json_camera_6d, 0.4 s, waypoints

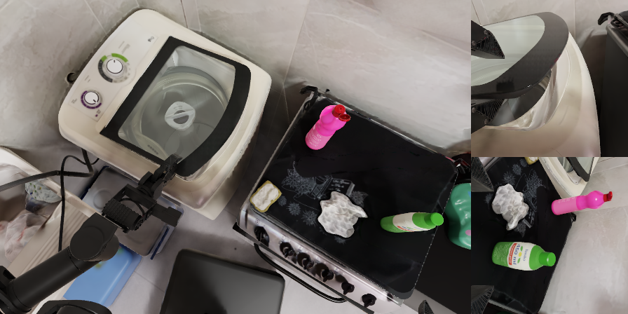R 452 288 596, -6 -63 78, 100 -8 1, 108. L -191 20 897, 40 -53 75, -33 68 65, 51. Camera 899, 0 -28 -96
{"right": {"position": [0.452, 0.288, 0.596], "rotation": [-0.057, -0.774, -0.630, 0.996, -0.085, 0.013], "gripper": 0.108}, "left": {"position": [-0.191, 0.020, 0.897], "rotation": [0.856, 0.507, -0.100, -0.329, 0.683, 0.652], "gripper": 0.051}}

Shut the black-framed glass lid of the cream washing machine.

{"right": {"position": [0.452, 0.288, 0.596], "rotation": [-0.057, -0.774, -0.630, 0.996, -0.085, 0.013], "gripper": 0.108}, "left": {"position": [-0.192, 0.020, 0.906], "rotation": [0.849, 0.524, -0.067, -0.351, 0.656, 0.668], "gripper": 0.050}}
